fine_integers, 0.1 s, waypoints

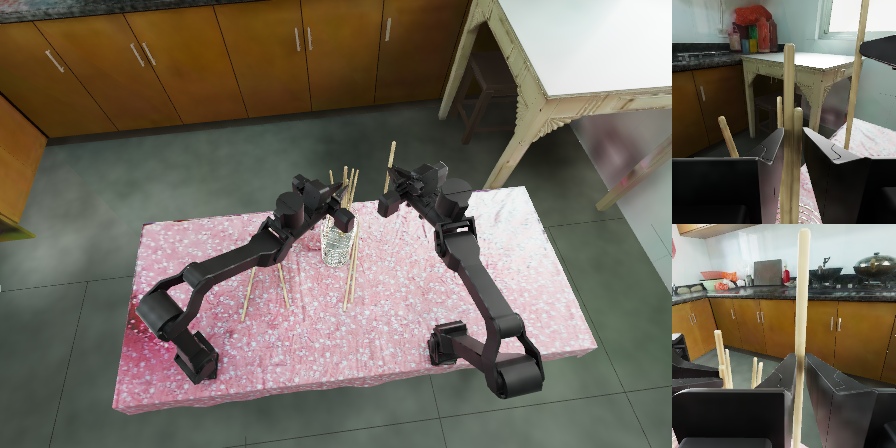R 374 -188 316, 85 52 -9, 52 -85 -7, 5. L 374 -69 258, 69 -72 -10, -72 -70 4, 12. Camera -123 -29 989, 47 -2 -88, -6 -100 -1
37352,-18821,31635,-19934,-4950,-17938,459,37403,-6913,25804,18476,-7423,16485,1207

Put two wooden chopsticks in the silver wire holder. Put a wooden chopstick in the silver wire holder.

37320,-18885,31629,-19936,-4954,-17929,64,37279,-6810,24001,18428,-7314,16470,963
